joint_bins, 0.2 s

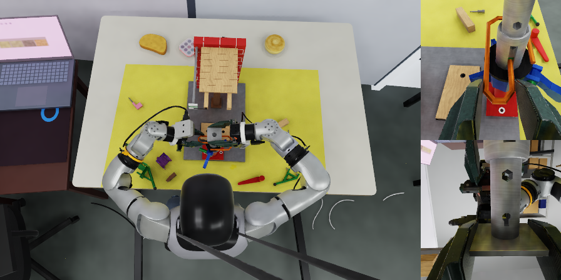R joints -77 -77 61 -12 -98 -10 -51, 258 -12 225, 1 96 -26, -100 1 0, 44. L joints -55 56 -29 -12 -43 37 -59, 270 21 148, 2 -87 -50, -100 -1 -1, 28. Camera -5 0 1024, 30 -1 -96, 0 -100 1

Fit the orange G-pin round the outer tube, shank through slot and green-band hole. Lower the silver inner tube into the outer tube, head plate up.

128 128 128 128 128 128 128 0 125 124 126 128 129 131 131 0
